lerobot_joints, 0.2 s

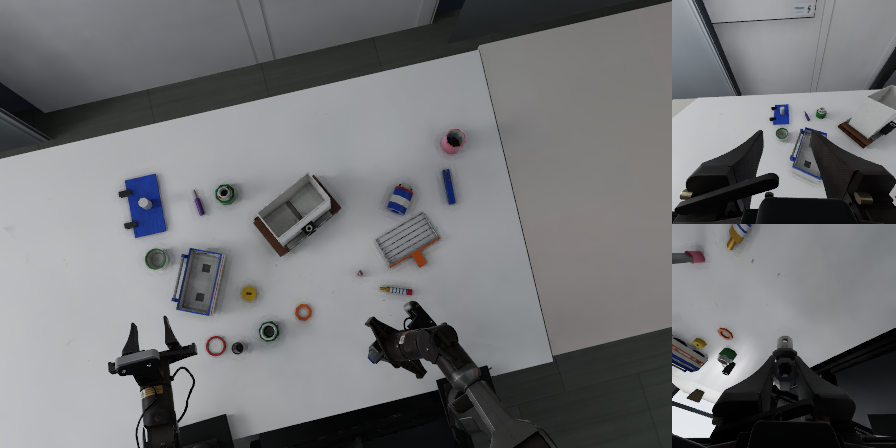R joints 25 70 -31 34 51 56, 150 -138 97, -3 44 -90, -83 -51 -22, 26. L joints -1 51 -26 14 0 -15, 306 301 242, 93 3 -36, 0 -100 -7, 61. Camera 237 -64 1499, 15 -3 -99, -22 -98 0
{"right_j1.pos": 25.1, "right_j2.pos": 70.4, "right_j3.pos": -31.1, "right_j4.pos": 33.9, "right_j5.pos": 51.3, "right_j6.pos": 55.8, "right_grip.pos": 26, "left_j1.pos": -1.1, "left_j2.pos": 50.9, "left_j3.pos": -26.0, "left_j4.pos": 13.6, "left_j5.pos": 0.4, "left_j6.pos": -15.1, "left_grip.pos": 61}

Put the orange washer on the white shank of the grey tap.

{"right_j1.pos": 29.3, "right_j2.pos": 64.1, "right_j3.pos": -30.2, "right_j4.pos": 29.5, "right_j5.pos": 46.7, "right_j6.pos": 54.0, "right_grip.pos": 0, "left_j1.pos": -8.0, "left_j2.pos": 52.0, "left_j3.pos": -27.9, "left_j4.pos": 6.4, "left_j5.pos": 7.0, "left_j6.pos": -1.3, "left_grip.pos": 60}
